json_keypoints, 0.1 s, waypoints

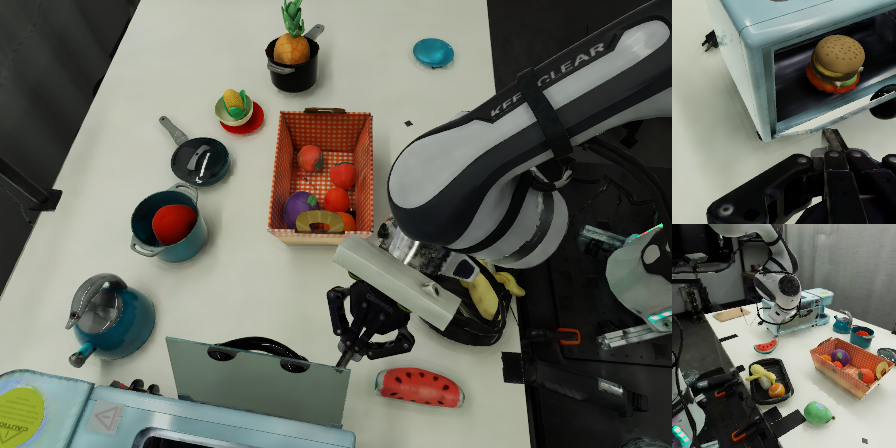R 539 212 163, 40 67 -63, 86 -51 0, 0. Camera 551 312 748, 2 -46 -89, -100 -8 2
{"arm": {"points": [491.3, 131.6, 239.2, 530.1, 216.6, 163.3, 547.3, 206.4, 163.3]}}

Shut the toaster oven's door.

{"arm": {"points": [508.1, 165.5, 253.1, 540.7, 250.0, 173.7, 558.5, 240.8, 173.7]}}
